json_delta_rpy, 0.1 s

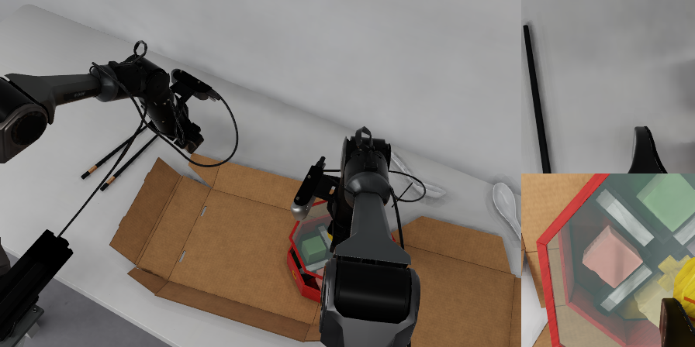R 338 -179 110, 3 1 -100, 100 5 3, 24. L 420 199 71, 26 -7 -96, -23 -97 1, 44. Camera -201 -297 984, 54 28 -79, 46 -89 0

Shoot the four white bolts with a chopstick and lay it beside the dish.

{"right": {"grip": 0.10}, "left": {"position": {"x": 3.0, "y": 13.1, "z": -0.1}, "rotation": {"roll": 0.4, "pitch": 0.6, "yaw": 0.8}}}
